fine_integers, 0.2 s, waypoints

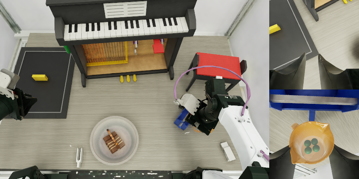R 214 -341 72, 11 4 -99, 82 -57 7, 56. L 258 289 247, 79 -36 -50, -41 -91 0, 26. Camera 12 -44 826, 43 -2 -90, 0 -100 2
21433,-34149,7239,27625,14446,1789,5555,25808,28903,24725,24950,-5414,14418,2577

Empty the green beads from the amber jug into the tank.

21806,-34418,7959,27066,13825,107,1472,25811,28902,24727,24943,-5432,14435,2586
